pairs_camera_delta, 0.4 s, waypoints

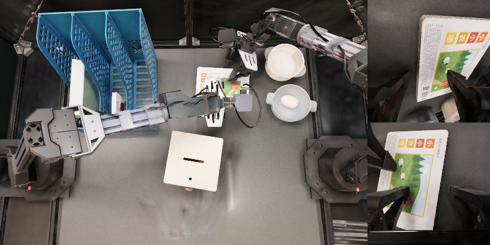R 151 -173 801, -44 44 78, -8 -89 45, 62. L 118 -78 784, 38 -18 91, -6 -98 -17, 58. Camera 788, -3 -17 -99

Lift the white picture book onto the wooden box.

R: position x=+1 y=+5 z=+2 rotation rx=-0.3 ry=+0.2 rz=-0.2 grip=+1 | L: position x=-4 y=+1 z=+10 rotation rx=-0.6 ry=-1.5 rz=+0.3 grip=+1
